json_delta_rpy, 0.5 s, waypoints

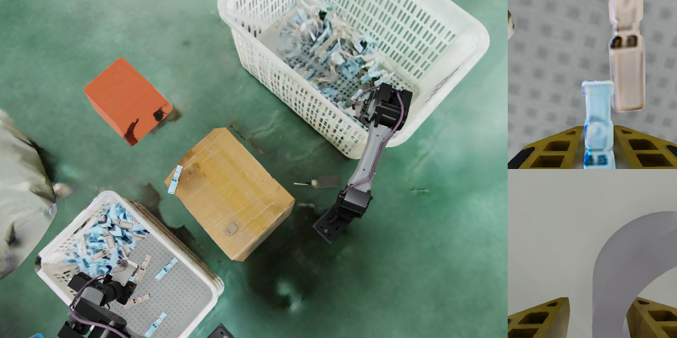R 174 -679 41, 11 -8 -99, -64 -76 -1, 38. L 360 367 122, 2 -26 -97, -94 -33 7, 18. Camera 82 20 1506, 18 -18 -97, -71 -70 0

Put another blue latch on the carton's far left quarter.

{"right": {"position": {"x": 2.9, "y": -3.3, "z": 178.5}, "rotation": {"roll": -1.3, "pitch": -0.7, "yaw": 0.0}}, "left": {"position": {"x": 16.6, "y": -36.9, "z": 164.7}, "rotation": {"roll": 1.2, "pitch": -3.2, "yaw": 1.1}, "grip": 0.00}}
